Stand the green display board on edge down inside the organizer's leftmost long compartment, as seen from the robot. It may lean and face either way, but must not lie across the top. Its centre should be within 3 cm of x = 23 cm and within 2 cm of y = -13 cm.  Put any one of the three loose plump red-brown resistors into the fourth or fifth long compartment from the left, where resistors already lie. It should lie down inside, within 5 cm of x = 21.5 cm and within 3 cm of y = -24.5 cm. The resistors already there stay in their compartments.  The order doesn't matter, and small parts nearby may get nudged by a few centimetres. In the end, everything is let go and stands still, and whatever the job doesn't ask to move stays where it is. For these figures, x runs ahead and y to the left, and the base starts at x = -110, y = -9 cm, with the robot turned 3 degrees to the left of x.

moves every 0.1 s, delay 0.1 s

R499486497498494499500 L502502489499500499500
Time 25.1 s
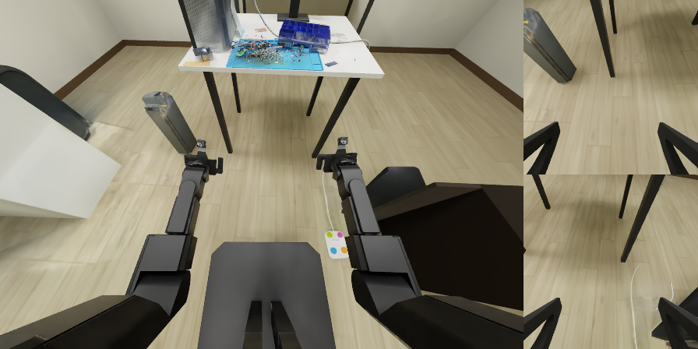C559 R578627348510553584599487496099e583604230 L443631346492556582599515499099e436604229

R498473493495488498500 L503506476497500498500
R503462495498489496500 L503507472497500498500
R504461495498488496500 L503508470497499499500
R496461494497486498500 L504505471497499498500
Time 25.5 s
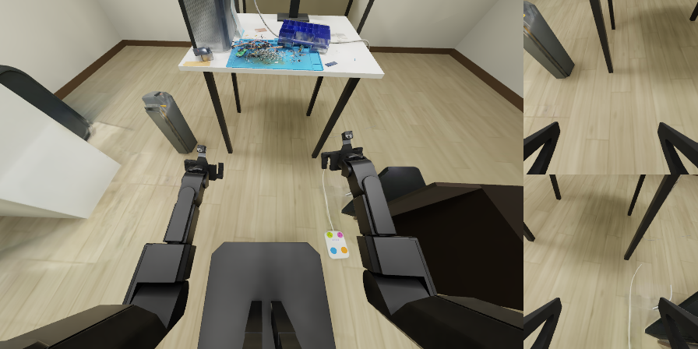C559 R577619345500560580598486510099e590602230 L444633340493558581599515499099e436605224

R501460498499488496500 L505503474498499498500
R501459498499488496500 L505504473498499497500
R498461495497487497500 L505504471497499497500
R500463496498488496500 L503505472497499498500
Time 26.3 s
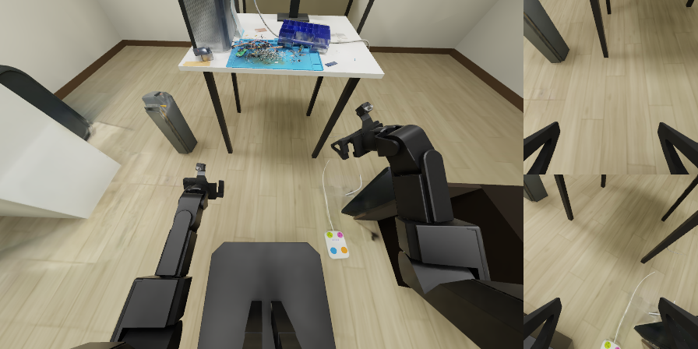C559 R575592340477570568588485546099e609591240 L447637320495564576599511497099e437603206

R497464494496486497500 L504504472497498497500
R500466496497488496500e537463518 L504504473497498497500
R501467495497488495500e540456517 L503504472498498497500
R502468491496486493500 L503504471498499497500
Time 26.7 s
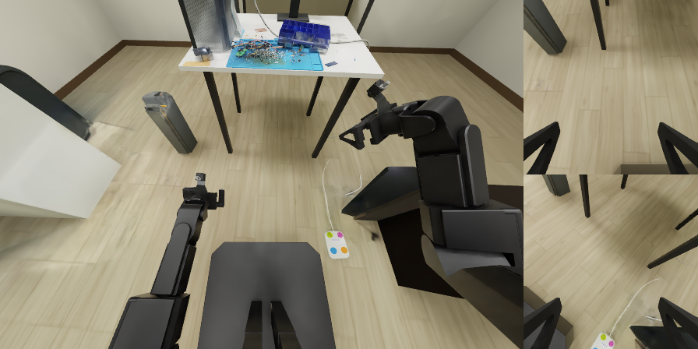C559 R573579338466574558578487562099e619581248 L449638310496567574600509498099e438602198

R499468494497488496500 L503505472497499498500
R498469495497488497500e525458517 L503504472497499498500
R497470493495486496500e528450517 L504503472497498498500
R509471495496490492500 L503504472497498498500
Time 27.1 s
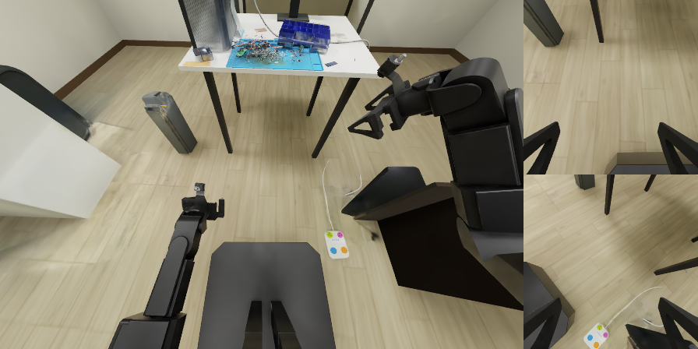C559 R570566334458578546563489577099e628566255 L450640301497569572600507498099e439599190

R504471497496490496500 L503504472497499498500
R497472493493487498500e517449514 L503503471497499498500
R505473497495490495500e519444510 L502504473497498498500
R513470498496492493500 L503504472497498497500
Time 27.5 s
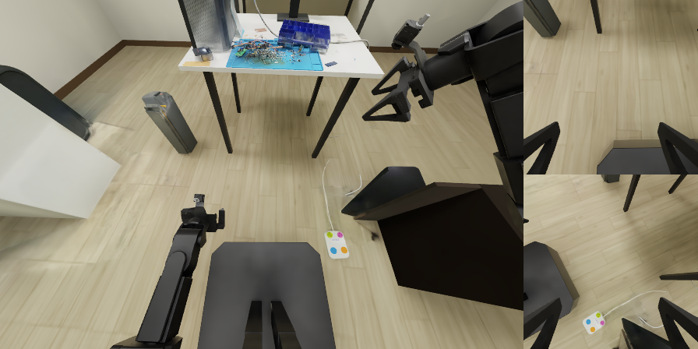C559 R569552332454583533547491588099e635548261 L452642290498572569600505498099e440596181

R504473495494490497500 L503503474498498497500
R503476497495491496500 L502503473497499498500
R508487499497496497500e506462500 L501503482
R508491500497497497500 L500501487
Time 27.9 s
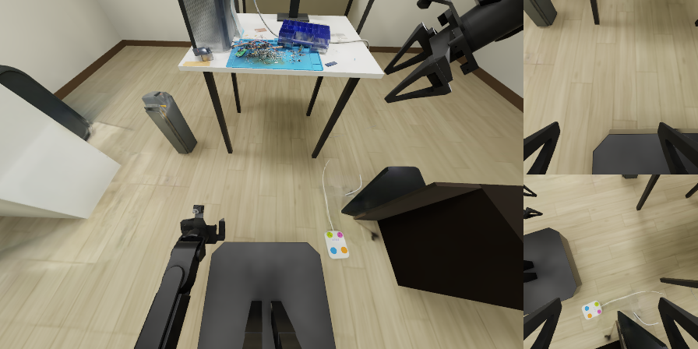C559 R569540330454586522533494594099e639528265 L453644281499575567600502498099e440592174

R506492496495496498500 L501500487
R503487499498496499500 L501502484498498499500
R504489500498497498500e501474500 L501502485497499498500
R506493499497498498500e501477499 L501500490
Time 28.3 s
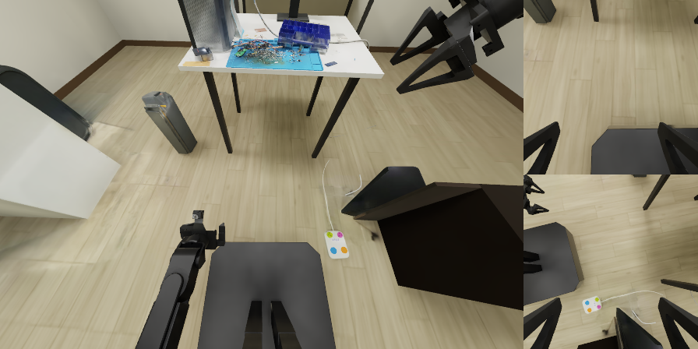C559 R569536328454587517527496596099e639520266 L453644278500575566600502498099e441590171

R507494500498499499500 L499500490
R506495499498499499500 L499501490
R505496499498498499500 L499501490
R504493500498498499500 L500501490499499500500
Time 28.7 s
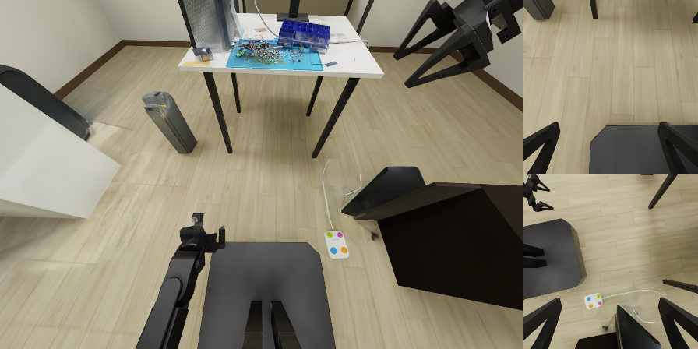C559 R569533328455588512522498598099e639513267 L454645275500575566600501499099e441589170

R505496500e500483497 L500501492
R505499501 L500500494
R506501500 L500499496
R505502500 L500499496
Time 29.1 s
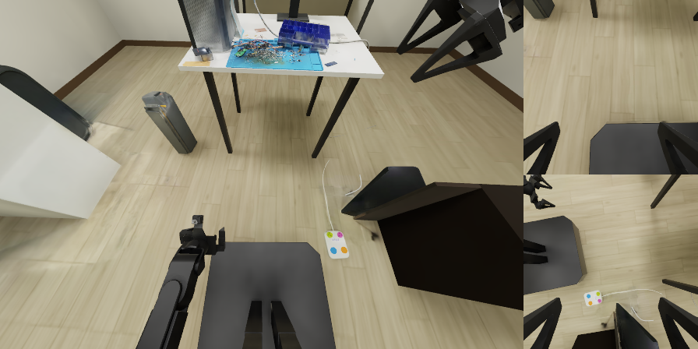C559 R569531327456589510520498598099e638508267 L454645274500576565600501499099e441588168

R505502500 L500499496
R505502500 L500500496
R504501500 L499500497
L498500499
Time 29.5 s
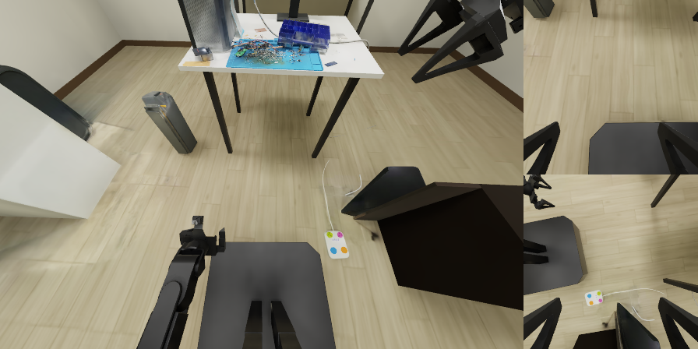C559 R570532327456589510521499598099e639508266 L454645273500576565600500499099e442588168

hold
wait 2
B505501500
B510502500
B515504500
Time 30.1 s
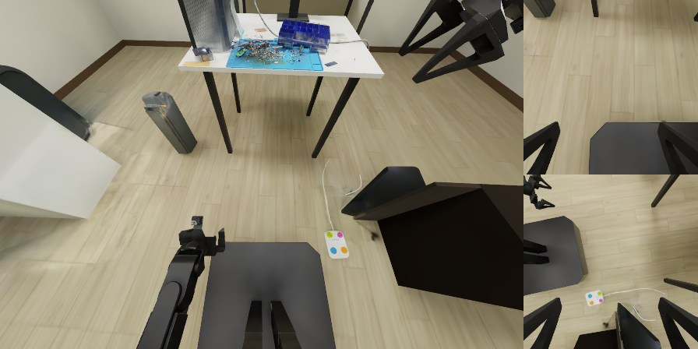C559 R570532328456589510521500598099e639508266 L454645273500576565600500499099e442588168

B518505500
B520505500
B520505500
B520505500
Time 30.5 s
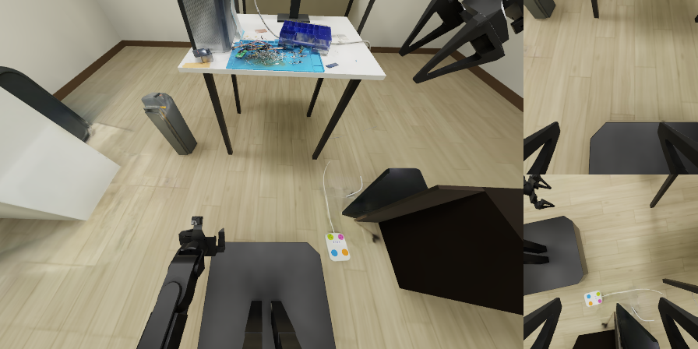C560 R571537331456589511523500597099e638513268 L453651278501576565600500498099e439593173

B520505500
B520506500
B520506500
B520506500
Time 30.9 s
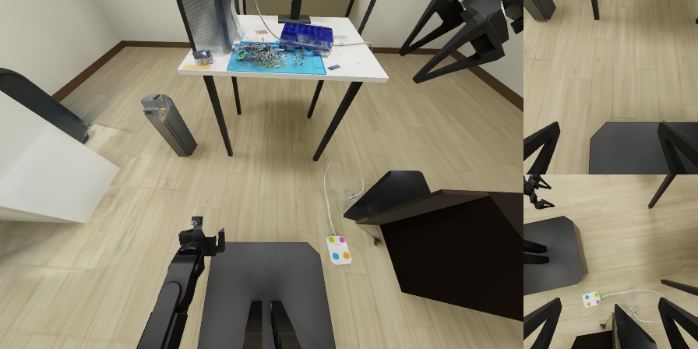C561 R567534327456589510522500598099e635510265 L450647274501576565600500499099e437590169

B520506500
B520505500
B520505500
B520505500
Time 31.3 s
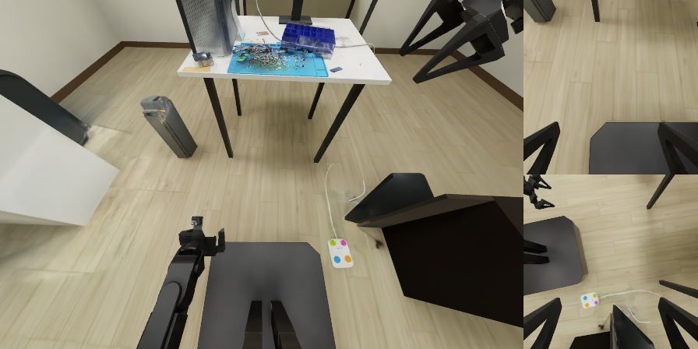C560 R571534329456589510520500598099e639510268 L455647274500576565600500500099e443590169

B520506500
B520506500
B520506500
B520506500
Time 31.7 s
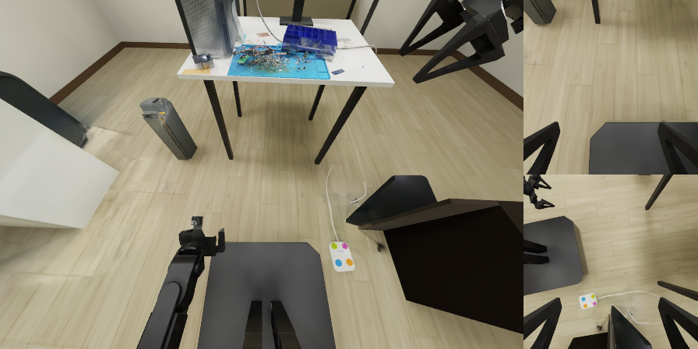C560 R567533329456589509520500598099e636509268 L451646274500576565600500500099e439589169

B519505500
B519505500
B519505500
B520505500
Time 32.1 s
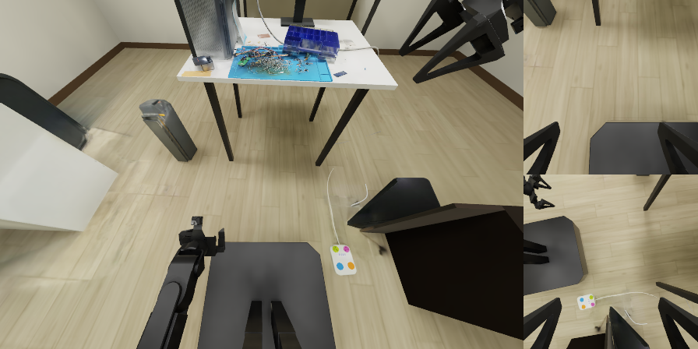C560 R572536331456589510521500598099e640512269 L456649277500576565600500499099e443592172

B520506500
B520506500
B520506500
B520506500
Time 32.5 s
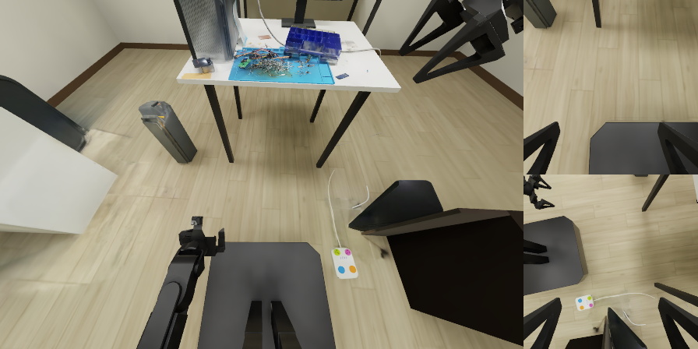C560 R568537328456589510521500598099e636513266 L451650274500576565600500499099e439593169

B520505500
B520505500
B520505500
B520506500
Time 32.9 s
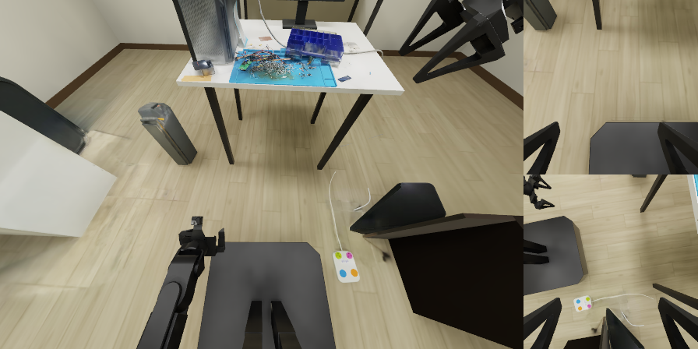C561 R569534328456589510522500598099e638510266 L453648274500576565600500499099e440590169

B520506500
B520506500
B520506500
B520505500
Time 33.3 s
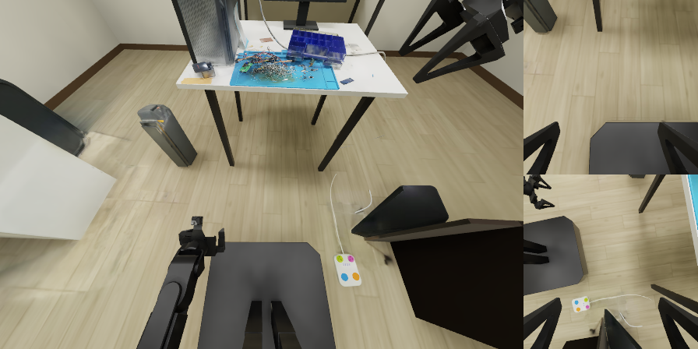C560 R570532327456589510521500598099e639508265 L454645273500576565600500499099e441588168

B520505500
B519505500
B519505500
B519506500
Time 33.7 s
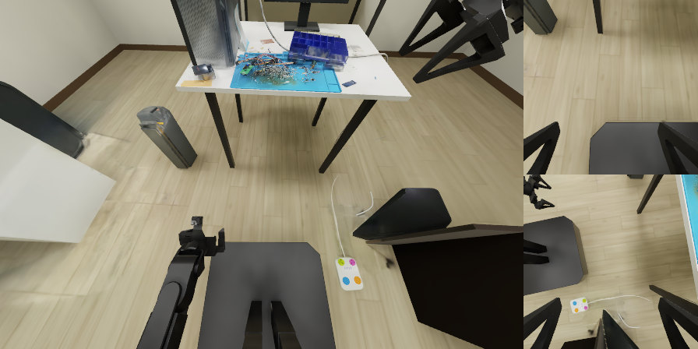C560 R568533330456589510521500598099e636509269 L451647276500576565600500500099e439589170

B520506500
B520506500
B520506500
B520505500
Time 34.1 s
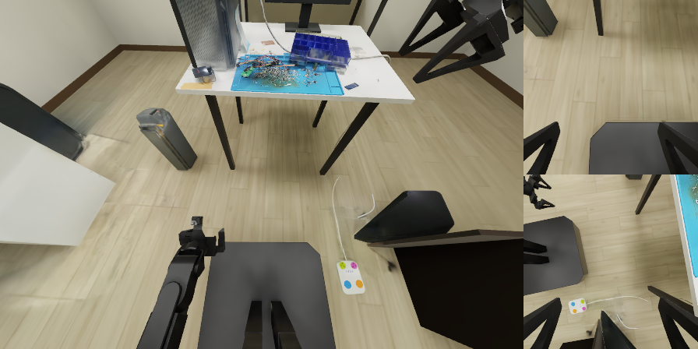C560 R567535329456589510521500598099e635511268 L450648275500576565600500500099e438591169

B520505500
B520505500
B520505500
B520506500
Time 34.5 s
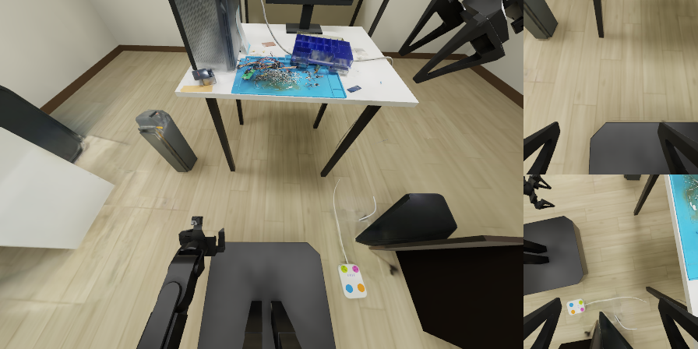C561 R570534328456589510521500598099e638510266 L453648274500576565600500499099e441590169

B520506500
B520506500
B520506500
B520505500
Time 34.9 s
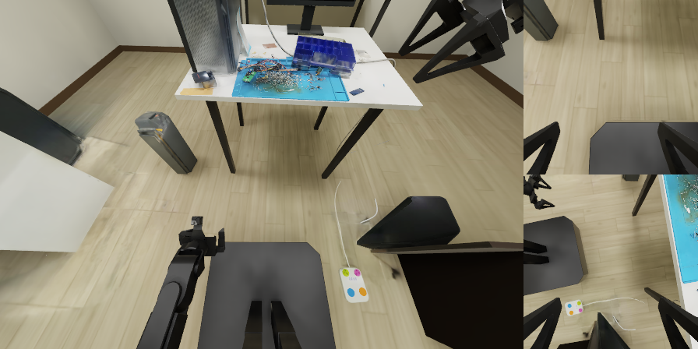C560 R569533328456589510521500598099e637509266 L452647274500576565600500499099e440589169

B520505500
B520505500
B520505500
B520506500
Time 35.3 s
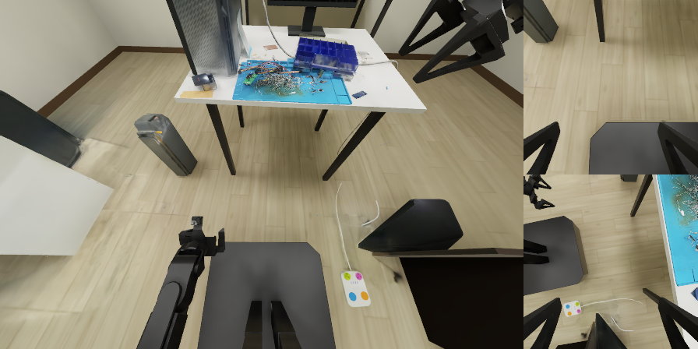C561 R568535327456589510522500598099e636510264 L451648274501576565600500498099e438591169

B519506500
B519506500
B519506500
B520505500
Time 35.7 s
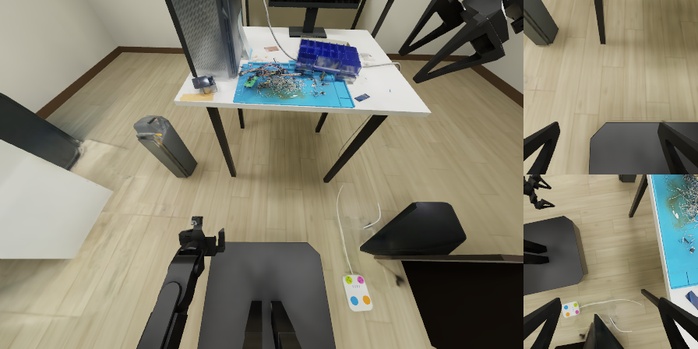C560 R565536328456589510521500598099e633512266 L448650274500576565600500499099e436592169

B520505500
B520505500
B520505500
B520506500
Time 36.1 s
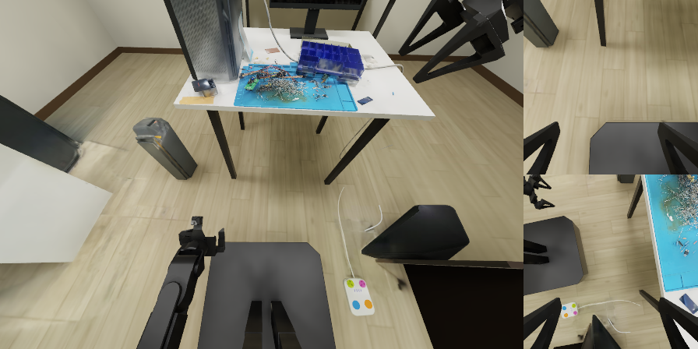C560 R567536329456589510521500598099e635512267 L450649275500576565600500499099e437592170

B520506500
B520506500
B520506500
B520505500
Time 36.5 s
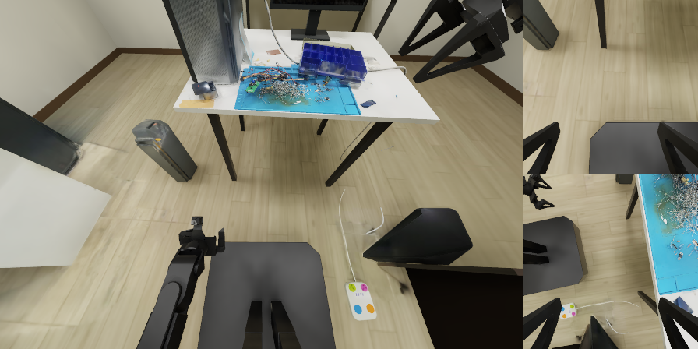C560 R568535329456589510521500598099e637511268 L452648275500576565600500499099e439591170

B520505500
B520505500
B520505500
B520506500
